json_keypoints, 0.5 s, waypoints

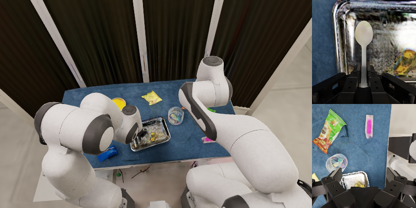R 329 -243 315, 0 -1 -100, -100 -2 0, 85. L 335 87 39, 0 -2 -100, 23 -97 1, 9. Camera -155 -12 1101, 57 -2 -82, -8 -100 -3
{"right": {"points": [328.4, -241.6, 434.9, 381.2, -242.5, 315.1, 276.3, -244.1, 314.8]}, "left": {"points": [334.8, 89.0, 158.9, 338.1, 73.0, 39.1, 331.5, 101.4, 38.7]}}

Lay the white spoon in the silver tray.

{"left": {"points": [338.2, 85.3, 153.3, 340.5, 74.8, 33.4, 335.9, 94.7, 33.3]}}
